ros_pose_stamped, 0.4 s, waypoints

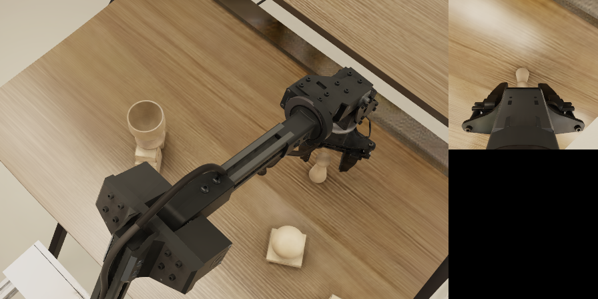R 408 -22 66, -1 0 -100, 43 -90 0, 39. Camera 85 -139 748, 32 29 -90, 67 -74 0
pose: {position: {x: 0.4084, y: -0.0217, z: 0.0655}, orientation: {x: 0.975, y: 0.220, z: -0.003, w: 0.002}}
gripper: {position: 0.0394}

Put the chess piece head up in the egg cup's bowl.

pose: {position: {x: 0.4076, y: -0.0199, z: 0.0531}, orientation: {x: 0.975, y: 0.220, z: -0.006, w: -0.003}}
gripper: {position: 0.0333}
